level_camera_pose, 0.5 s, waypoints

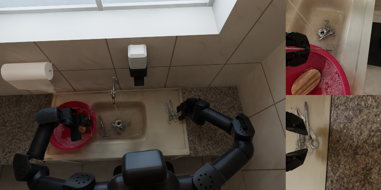R 239 1299 381, -22 98 -1, 11 1 -99, 37. L -356 1197 288, 21 98 6, -95 22 -24, 2. Camera 1346, -1 92 38, 100 1 0
R560825345478598499511501401037 L411799322521598506405522476002

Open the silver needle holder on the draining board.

R560828345479598498511500401038 L377800323507600502403507475000
